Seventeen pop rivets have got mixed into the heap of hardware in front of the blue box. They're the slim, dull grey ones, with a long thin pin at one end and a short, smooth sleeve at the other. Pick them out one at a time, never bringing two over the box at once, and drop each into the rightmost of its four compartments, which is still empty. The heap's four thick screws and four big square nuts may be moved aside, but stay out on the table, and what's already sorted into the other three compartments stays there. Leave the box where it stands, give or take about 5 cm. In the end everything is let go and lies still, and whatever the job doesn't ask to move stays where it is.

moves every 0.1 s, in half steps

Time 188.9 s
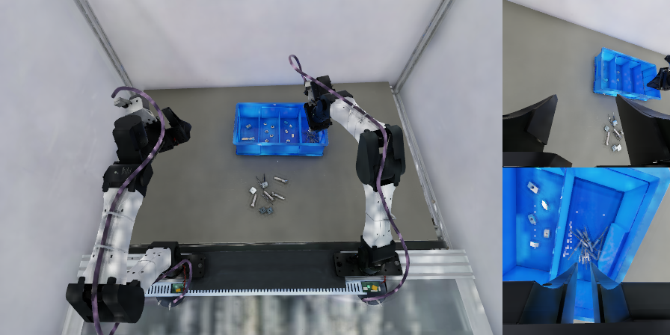C561 R548720410491590543598500522017 L436662374513537592592461502084

hold
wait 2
R498484502
R498468502
R487428493498502500500
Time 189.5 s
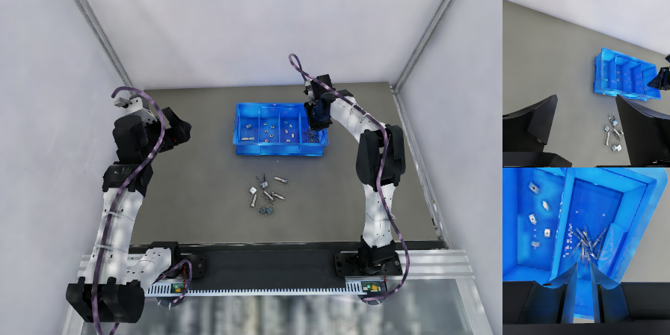C561 R548718411490590544598500522017 L436662374513537592592461502084

R478394484496504498500
R445402449490508497500
R415430414483510496500
R395486380473512495500
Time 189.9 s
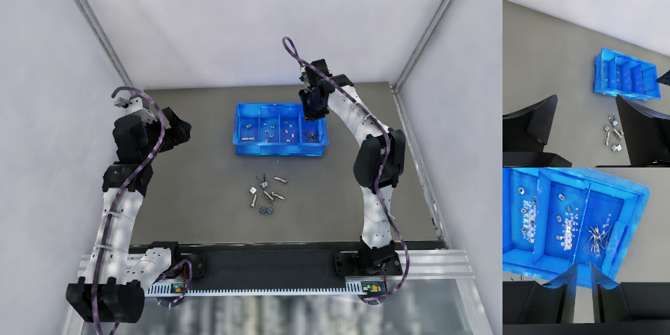C561 R539702407490589544598501521017 L436662374513537592592461502084

R390520370471516493500
R399538380475520492500
R408548387477524490500
R412562390477526490500
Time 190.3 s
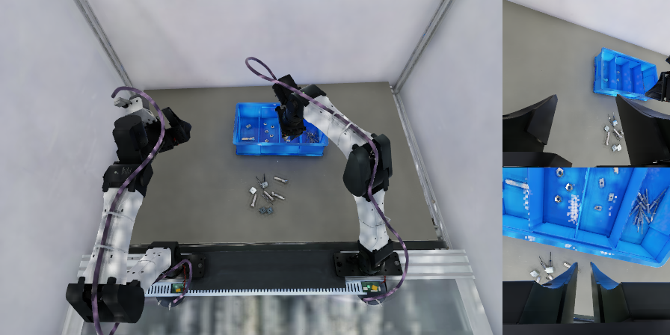C561 R519704390491593535598502519017 L436662374513537592592461502084

R413570394479526490500
R417592400479526490500
R424612403477526488500
R444614423480522486500
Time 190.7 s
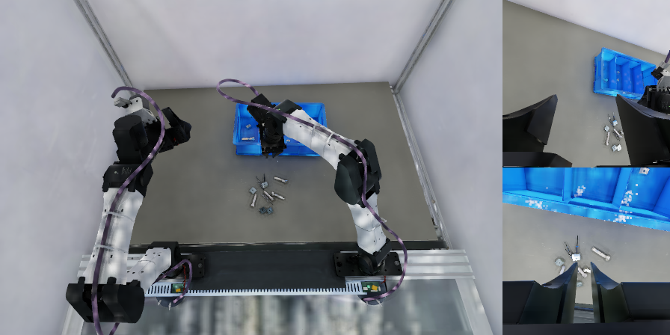C561 R504709375493595529599504512017 L436662374513537592592461502084

R460610444484518486500
R485586469489514487500
R499562488495512488500
R508550497497510490500
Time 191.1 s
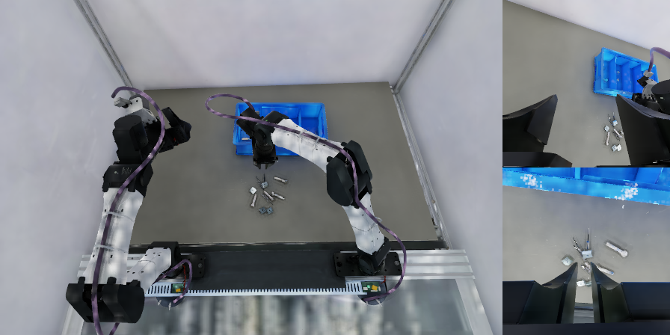C561 R499715370495597526600503507017 L436662374513537592592461502084

R510548497497508488500
R512548495495506488500
R511548493495504486500
R511544493495502488500
